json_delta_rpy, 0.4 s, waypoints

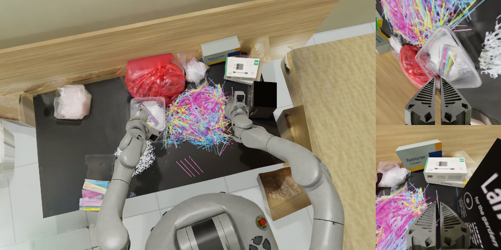R 721 -340 17, 59 -24 -78, -37 -93 1, 9. L 797 96 83, 63 -15 -76, -42 75 -50, 13. Camera 353 27 1416, 22 -8 -97, -33 -94 0

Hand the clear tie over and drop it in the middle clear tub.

{"right": {"position": {"x": -1.2, "y": 0.4, "z": 1.6}, "rotation": {"roll": 0.4, "pitch": 0.1, "yaw": -0.2}, "grip": 0.09}, "left": {"rotation": {"roll": 0.0, "pitch": 0.0, "yaw": 0.1}, "grip": 0.12}}
